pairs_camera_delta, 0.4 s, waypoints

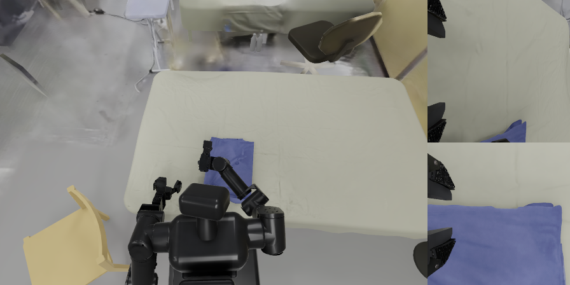R -35 137 1480, 6 11 99, 99 12 -8, 38. L -258 218 1387, 10 -42 90, 99 11 -6, 82. Camera 1448, -2 -46 -89

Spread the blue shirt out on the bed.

R: position x=-10 y=-1 z=+4 rotation rx=-1.0 ry=+0.7 rz=+0.7 grip=-1
